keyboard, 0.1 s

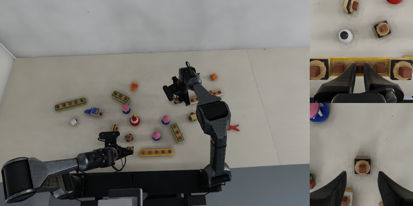R 129 961 451, -5 100 -2, -40 0 92, 51. L -170 930 163, -2 97 26, 100 1 5, 13. Camera 1013, 1 92 40, 100 -1 0

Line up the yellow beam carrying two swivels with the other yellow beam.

L> f10 x13
